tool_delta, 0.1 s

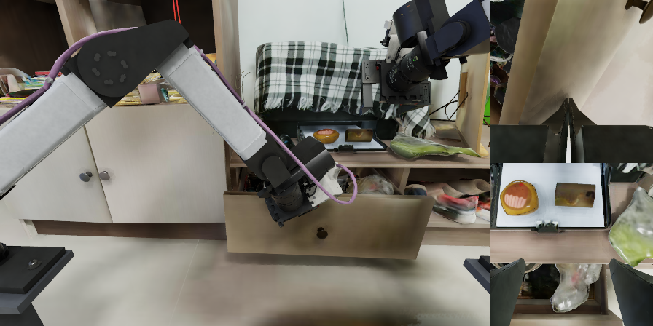R 322 141 610, 6 47 88, 100 0 -7, 86. L 76 375 512, 28 75 60, 31 52 -79, 0. Camera 289, -2 41 91, 100 4 0

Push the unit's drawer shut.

R487502498500497499501 L511435534508501501500
